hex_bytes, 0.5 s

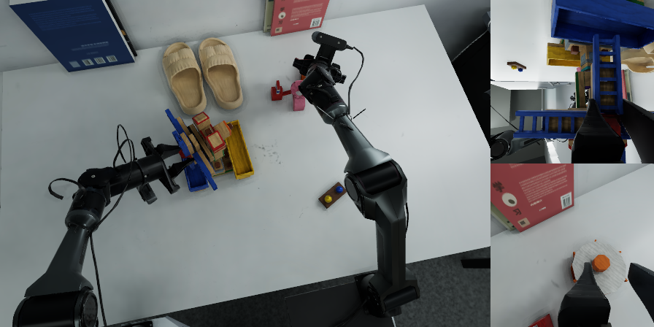R 216 823 539, 26 70 66, 93 1 -38, 47. L -142 775 256, 71 50 49, -54 -6 84, 31. Camera 930, 0 96 29, 100 0 0

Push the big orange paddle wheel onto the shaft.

8057FB7FD800800800854800800800800800800D45
